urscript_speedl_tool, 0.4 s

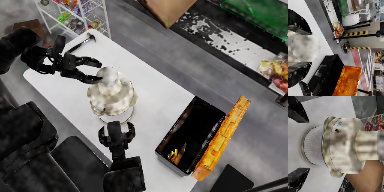R -130 878 392, -18 52 84, 98 1 21, 104. L -183 682 543, 87 48 12, 14 0 -99, 68. Camera 1024, 0 85 53, 100 0 0

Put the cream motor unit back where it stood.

speedl(in_tool([0.239, 0.032, -0.079, 0.24, -0.10, -0.15]), a=5) # right
rq_move(0) # right
speedl(in_tool([-0.069, -0.002, -0.030, 0.10, 0.31, -0.04]), a=5) # left
rq_move(1) # left
